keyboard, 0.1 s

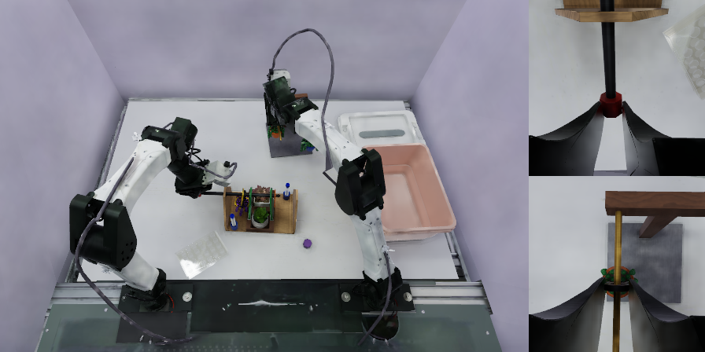R 40 794 704, -9 65 76, 99 0 13, 26. L -196 822 444, 35 94 -2, -4 0 -100, 22. Camera 948, 0 86 52, 100 0 0

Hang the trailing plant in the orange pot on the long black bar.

R> a1 r3 s7 i1 x26 L> x22
